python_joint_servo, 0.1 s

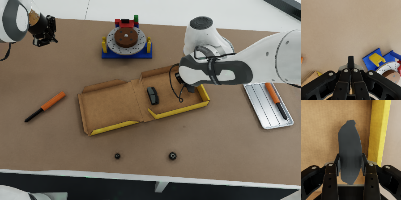R joints 5 17 20 -119 -15 134 17, 531 -172 43, 3 -8 -100, 33 -94 9, 38. L joints -7 -3 3 -126 -8 143 -64, 603 392 187, 31 -9 -94, 88 -36 33, 0. Camera -9 7 837, 49 -1 -87, 4 -100 4
right.servo_j([0.093, 0.290, 0.347, -2.076, -0.267, 2.342, 0.297])
right.gripper.move(0.038)
left.servo_j([-0.126, -0.054, 0.059, -2.207, -0.136, 2.493, -1.114])
left.gripper.move(0.000)

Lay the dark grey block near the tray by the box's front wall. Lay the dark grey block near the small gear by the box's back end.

right.servo_j([0.094, 0.286, 0.348, -2.079, -0.266, 2.334, 0.297])
right.gripper.move(0.000)
left.servo_j([-0.119, -0.073, 0.075, -2.205, -0.190, 2.485, -1.077])
